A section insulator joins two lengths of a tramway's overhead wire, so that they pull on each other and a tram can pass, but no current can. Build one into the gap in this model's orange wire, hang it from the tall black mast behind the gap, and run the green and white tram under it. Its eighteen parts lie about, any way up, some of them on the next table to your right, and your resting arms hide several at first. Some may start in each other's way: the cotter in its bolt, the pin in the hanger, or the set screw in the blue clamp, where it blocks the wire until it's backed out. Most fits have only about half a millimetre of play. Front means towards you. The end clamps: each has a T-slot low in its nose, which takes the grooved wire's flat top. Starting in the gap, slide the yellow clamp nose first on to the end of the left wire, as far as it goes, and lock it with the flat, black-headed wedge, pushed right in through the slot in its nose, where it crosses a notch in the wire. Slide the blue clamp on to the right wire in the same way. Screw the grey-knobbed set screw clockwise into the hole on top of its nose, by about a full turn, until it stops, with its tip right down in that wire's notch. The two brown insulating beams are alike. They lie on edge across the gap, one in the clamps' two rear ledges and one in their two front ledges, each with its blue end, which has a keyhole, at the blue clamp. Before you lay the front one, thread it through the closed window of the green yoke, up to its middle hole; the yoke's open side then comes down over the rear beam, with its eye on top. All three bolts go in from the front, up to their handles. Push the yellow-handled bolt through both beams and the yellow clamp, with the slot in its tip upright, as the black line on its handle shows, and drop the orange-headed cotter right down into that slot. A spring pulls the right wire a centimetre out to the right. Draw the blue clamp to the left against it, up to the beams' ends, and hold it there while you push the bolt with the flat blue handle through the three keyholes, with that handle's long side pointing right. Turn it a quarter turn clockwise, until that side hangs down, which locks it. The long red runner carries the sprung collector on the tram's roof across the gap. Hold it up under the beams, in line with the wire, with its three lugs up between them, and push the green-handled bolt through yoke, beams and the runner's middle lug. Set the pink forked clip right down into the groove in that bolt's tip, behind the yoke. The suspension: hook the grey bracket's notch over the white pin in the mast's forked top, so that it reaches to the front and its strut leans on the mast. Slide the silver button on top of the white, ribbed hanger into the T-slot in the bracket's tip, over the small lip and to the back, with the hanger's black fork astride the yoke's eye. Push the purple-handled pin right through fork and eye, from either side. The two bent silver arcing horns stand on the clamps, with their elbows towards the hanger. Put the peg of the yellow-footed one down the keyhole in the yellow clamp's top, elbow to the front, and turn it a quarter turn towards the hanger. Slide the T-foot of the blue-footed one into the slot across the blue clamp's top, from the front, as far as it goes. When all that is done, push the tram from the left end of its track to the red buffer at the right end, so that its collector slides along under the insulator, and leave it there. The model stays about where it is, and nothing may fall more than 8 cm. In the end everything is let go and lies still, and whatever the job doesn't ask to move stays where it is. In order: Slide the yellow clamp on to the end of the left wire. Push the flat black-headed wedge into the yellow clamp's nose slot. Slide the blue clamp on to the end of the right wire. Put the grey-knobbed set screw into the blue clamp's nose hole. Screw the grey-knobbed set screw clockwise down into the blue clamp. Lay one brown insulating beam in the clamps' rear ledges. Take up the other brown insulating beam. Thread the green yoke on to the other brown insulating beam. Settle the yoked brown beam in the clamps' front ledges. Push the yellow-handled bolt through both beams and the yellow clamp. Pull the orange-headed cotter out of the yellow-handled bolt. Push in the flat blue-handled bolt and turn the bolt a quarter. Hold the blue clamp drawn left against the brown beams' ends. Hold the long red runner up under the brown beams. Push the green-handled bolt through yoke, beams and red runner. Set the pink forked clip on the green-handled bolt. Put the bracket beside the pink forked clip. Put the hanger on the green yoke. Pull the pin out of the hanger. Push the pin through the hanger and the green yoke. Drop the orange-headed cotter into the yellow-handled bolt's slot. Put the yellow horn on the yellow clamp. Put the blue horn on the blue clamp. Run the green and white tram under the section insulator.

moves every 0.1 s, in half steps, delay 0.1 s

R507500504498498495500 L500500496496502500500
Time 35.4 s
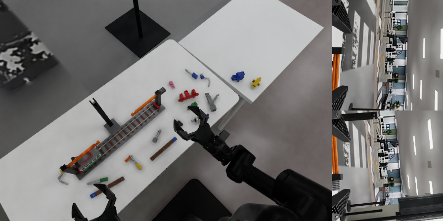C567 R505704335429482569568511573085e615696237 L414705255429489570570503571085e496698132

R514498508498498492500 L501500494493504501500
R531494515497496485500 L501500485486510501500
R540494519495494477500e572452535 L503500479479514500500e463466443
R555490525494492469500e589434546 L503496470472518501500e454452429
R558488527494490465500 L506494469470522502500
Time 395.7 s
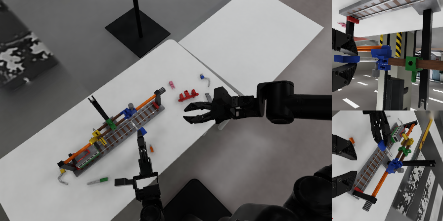C567 R513701328419557513517501599022e638625291 L464724316480502598499400502012e457695175

L492498507
L494496506
L497496505
L499496502
L499496502
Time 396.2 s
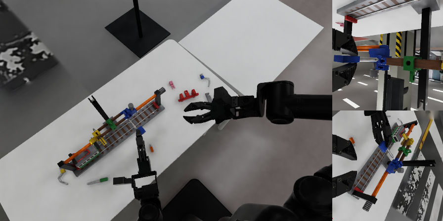C567 R513701328419557513517501599022e638625291 L463724316480502598500400502012e457695176

L499496502
L499496502
hold
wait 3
R495504502496502503478
R488506505494504503478
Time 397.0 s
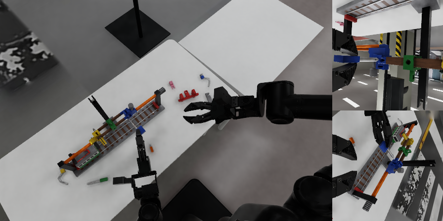C567 R513701328419557513517502599019e637626292 L463723317480501598500400501012e457695176

R475514509486510504484
R466518511480514503500
R458522514475516504500
R453522520473520508500
R453524520470520509500
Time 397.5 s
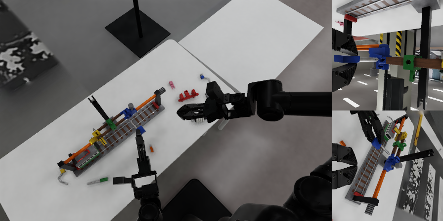C567 R505704330418555513528518594000e633630297 L463723317480501598500400501012e457695176

R455526516468520508500
R458524518470518509500
R459522516470518509500
R462522516468518508500
R463522514468518508500
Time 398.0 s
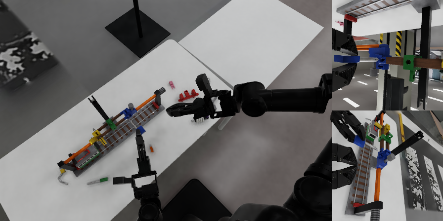C567 R494708334416552513540546579000e624637305 L463723317480501598500400501012e457695176

R465522515468516508500
R467524514468516508500
R467522514468516508500
R468522512468516508500
R468520512468516508500
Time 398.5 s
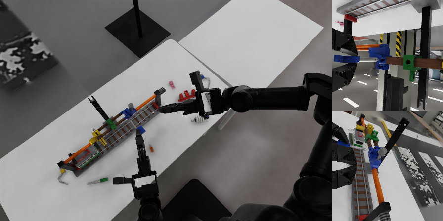C567 R486712338414549511546567559000e617642309 L463723317480501598500400501012e457695176

R468520512467514507500
R470520513466514509500
R470518513467514509500
R471518511468514508500
R471516511467514507500
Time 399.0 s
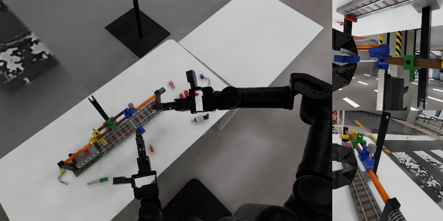C567 R478716341411545508545584530000e609647312 L463723317480501598500400501012e457695176

R470516513467514507500
R472516514467514509500
R473516512467514509500
R475518512468512508500
R472516510468512508500
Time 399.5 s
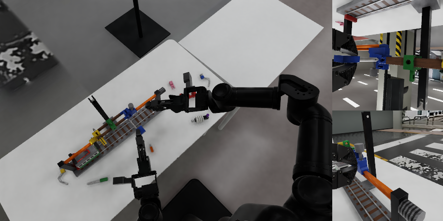C567 R470719344408540506539592494000e601653313 L463723317480501598500400501012e457695176

R471516511471512507500
R471516507478508506500
R475514504486506504500
R480514503490504501500
R481510501495502502500e487530491
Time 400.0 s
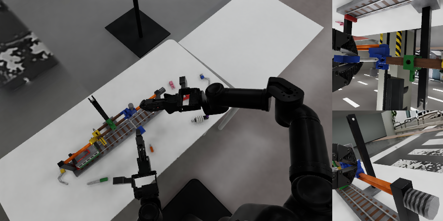C567 R463721345407536506533590473000e594658314 L463723317480501598500400501012e457695176

R484510500e491530488
R487508499
R487508499
R488508498
R488508498
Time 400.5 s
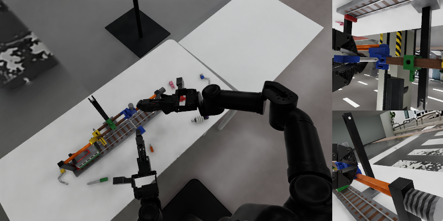C567 R459723346407535506532590472000e591662312 L463723317480501598500400501012e457695176

R494506499e497516494
R496504498e499514493
hold
hold
hold
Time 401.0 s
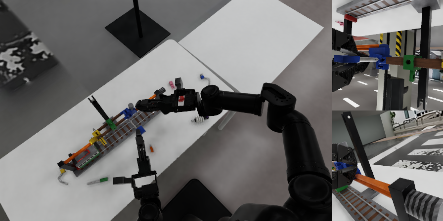C567 R458723346407535506532590472000e590664312 L463723317480501598500400501012e457695176

R499504497
hold
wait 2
R498502499500502500500
R497504496
R493502492502502501500
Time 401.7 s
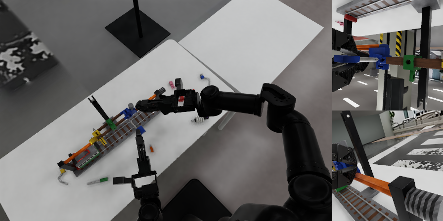C567 R458724346407536507532590471000e590664312 L463723317480501598500400501012e457695176

R491502491
R491500488e503518490
R491500491e503520490
R490498490
R489498487
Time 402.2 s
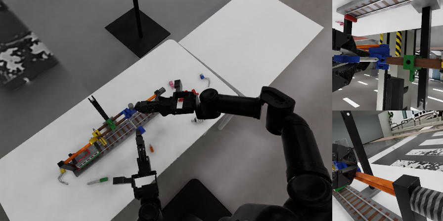C567 R457725345407536509532590472000e590667310 L463723317480501598500400501012e457695176

R487496486
R487496486
R489498487
R491498488e500516491
R492496489e502514492
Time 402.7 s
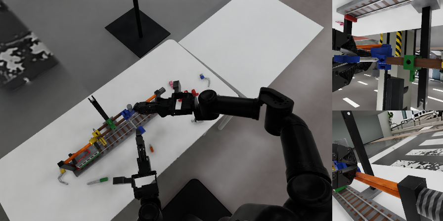C567 R455725344407536509532591472000e589668310 L463723317480501598500400501012e457695176

R494496490
R496498491
R496498491
R496498491
R496498491
R496498491
R497498494
R497498494
R496498495
R496498495
R497498494
R497498494
R496498495
R496498495
R497498494
R497498494
R497498494
R495498493
R495498493
R495498493
R495498493
R495498493
R495498493
R495498493
R495498493
R495498493
R495498493
R495498493
R495498493
R495498493
R495498493
R495498493 L497500501
R495498493 L497502501501500503490
R495498493 L494502503503502504490
R495498493 L494504503504504505490
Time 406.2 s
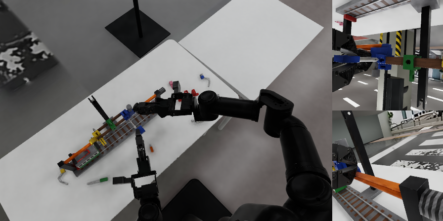C567 R455725343407536509532591472000e590669309 L462723317480501598500400501012e457695176

R495498493 L491504504
R495498493 L490504506
R495498493 L492500507
R495498493 L493498508
R495498493 L493500508
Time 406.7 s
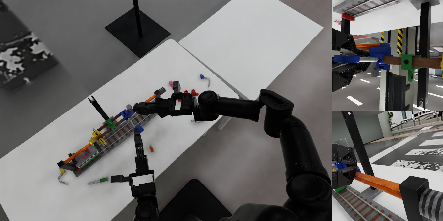C567 R455725343407536509532591472000e590669309 L461724318482499598502400499012e456694177

R495498493 L492500507
R495498493 L490500510
R495498493 L489500512
R495498493 L492500507
R495498493 L494500506
